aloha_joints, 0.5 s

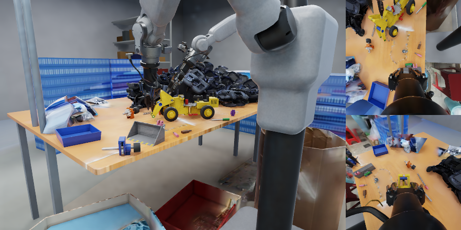R joints 67 67 -112 95 116 -22 -11, 568 14 147, 32 48 -82, 83 -56 0, 71. L joints 79 41 -33 -118 -55 17 37, 406 286 119, 22 -17 -96, -97 -7 -21, 21. Camera -249 853 295, 67 -71 -23, -73 -68 0
[1.381, 0.711, -0.576, -2.064, -0.963, 0.294, 0.652, 0.24, 1.169, 1.162, -1.962, 1.662, 2.027, -0.380, -0.185, 0.81]

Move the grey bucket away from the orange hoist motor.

[1.268, 0.645, -0.398, -2.096, -0.930, 0.257, 0.739, 0.24, 1.187, 1.186, -1.995, 1.662, 2.048, -0.355, -0.197, 0.81]
